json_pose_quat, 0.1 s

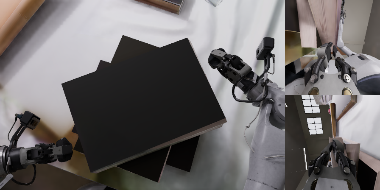R 608 -81 175, 49 86 -15, -7 -13 -99, 0. L 218 207 168, 52 -85 -11, 7 -8 99, 0. Camera 247 10 877, 24 8 -97, 33 -94 0
{"right": {"position": [0.608, -0.081, 0.175], "rotation": [0.631, -0.733, 0.191, -0.167], "gripper": 0.000}, "left": {"position": [0.218, 0.207, 0.168], "rotation": [0.645, 0.714, 0.205, 0.176], "gripper": 0.000}}

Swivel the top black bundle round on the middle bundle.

{"right": {"position": [0.577, -0.105, 0.170], "rotation": [0.636, -0.728, 0.194, -0.167]}, "left": {"position": [0.246, 0.231, 0.165], "rotation": [0.645, 0.718, 0.197, 0.173]}}
